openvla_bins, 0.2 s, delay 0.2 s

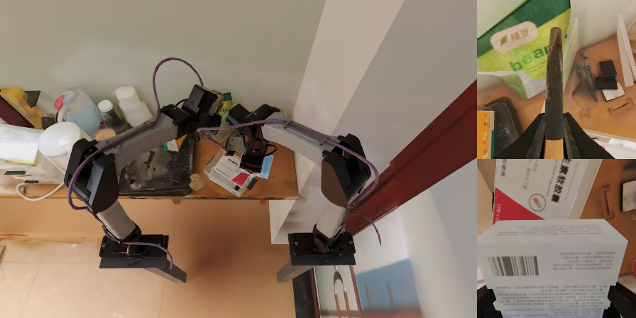R 51 9 886, 0 44 90, 28 -86 42, 69. L -90 -135 903, 23 -17 96, 92 36 -15, 12. Camera 922, 1 -50 -87

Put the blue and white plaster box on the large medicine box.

118 127 129 130 132 136 77 114 126 124 127 127 121 0
